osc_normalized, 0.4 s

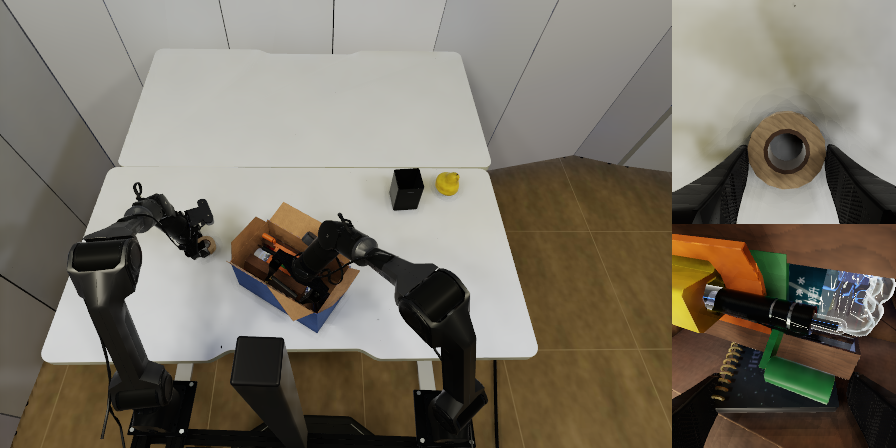R 246 58 110, -17 52 -84, -46 -79 -40, 87. L 398 310 23, 14 -23 -96, -87 -50 -1, 54. Camera -144 -48 997, 54 0 -84, 4 -100 3

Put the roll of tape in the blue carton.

[0.003, 0.010, 0.327, 0.006, -0.004, -0.001, -0.72, -0.001, -0.041, 0.249, 0.001, -0.033, -0.020, 0.05]
